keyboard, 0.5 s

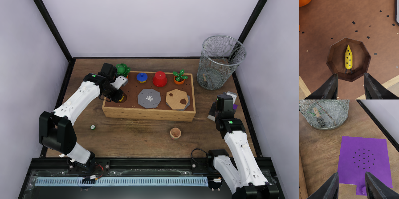R 358 770 433, 34 63 70, 90 -1 -43, 30. L -169 782 504, 21 93 31, 83 0 -55, 30. Camera 938, 0 85 53, 100 0 0

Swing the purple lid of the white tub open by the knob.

R> d6 f13 s7 i1 e1
